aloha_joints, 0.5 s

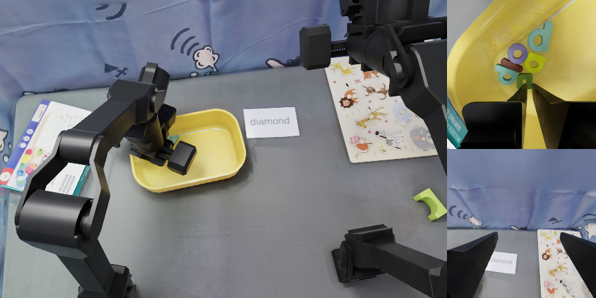R joints 1 71 73 -44 1 0, 354 -231 283, 75 -2 -66, -1 -100 2, 85. L joints -19 106 64 -52 -1 14, 285 137 21, -5 4 -100, -54 -84 -1, 5. Camera -22 42 784, 37 -7 -93, -16 -99 1
[-0.324, 1.844, 1.121, -0.900, -0.019, 0.236, 0.06, 0.011, 1.234, 1.272, -0.765, 0.024, -0.005, 0.99]

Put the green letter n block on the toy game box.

[-0.328, 1.794, 1.254, -1.093, -0.017, 0.235, 0.00, 0.011, 1.234, 1.272, -0.765, 0.024, -0.005, 0.99]
